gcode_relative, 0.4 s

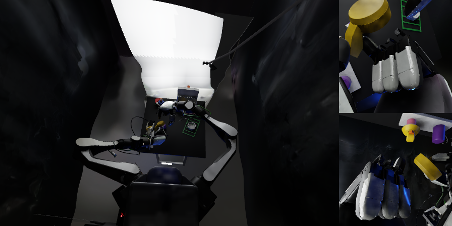R 416 48 160, -69 48 -54, -63 -77 12, 73, tips 38 122 70, 41 22 77, 23 74 5, 38 72 -9, 49 71 -26. L 360 108 141, 67 26 -69, -4 -92 -39, 15, tips 34 -93 72, 35 -50 74, 17 -76 7, 31 -76 -4, 42 -80 -24. Camera -171 -5 1272, 51 2 -86, 4 -100 0

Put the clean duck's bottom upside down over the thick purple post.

T1 G91 G1 X0.1 Y-0.1 Z0.1 A0.0 B0.0 C-0.2 S79.0
T2 G91 G1 X19.7 Y-4.6 Z-24.3 A19.2 B-19.1 C-7.0 S0.0
